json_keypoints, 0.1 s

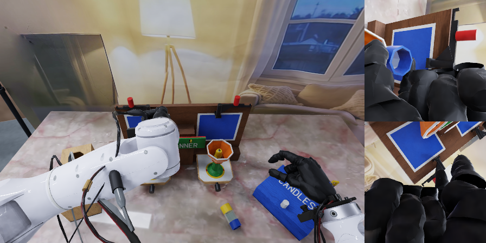R 387 -241 273, 30 95 -7, -95 30 -9, 9, tips -8 -140 175, -8 -161 177, -18 -134 104, -4 -136 98, 14 -135 95. L 486 116 268, 8 48 -87, 99 -17 0, 28, tips 10 132 195, 9 174 184, 1 131 108, 14 131 99, 30 132 94. Camera 84 -9 723, 71 2 -70, 3 -100 0
{"right": {"points": [351.0, -355.4, 280.9, 401.1, -245.6, 274.4, 373.7, -237.0, 271.7], "thumb": [-8.0, -139.6, 175.0], "index": [-7.9, -161.4, 176.7], "middle": [-17.9, -134.0, 104.1], "ring": [-4.0, -136.0, 97.9], "little": [13.6, -134.6, 95.2]}, "left": {"points": [475.8, 58.4, 372.2, 509.5, 112.2, 267.5, 461.7, 120.3, 267.5], "thumb": [9.8, 132.4, 195.2], "index": [9.2, 174.2, 183.5], "middle": [0.8, 130.6, 108.2], "ring": [13.9, 130.9, 98.7], "little": [30.2, 131.5, 93.9]}}

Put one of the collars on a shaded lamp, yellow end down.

{"right": {"points": [350.9, -355.4, 280.7, 402.0, -246.0, 274.4, 372.5, -236.8, 271.5], "thumb": [-7.9, -139.5, 175.1], "index": [-7.8, -161.3, 176.6]}, "left": {"points": [475.5, 57.3, 370.6, 495.2, 113.7, 266.1, 475.5, 117.1, 266.1], "thumb": [9.8, 132.3, 195.2], "index": [8.7, 174.8, 183.9]}}
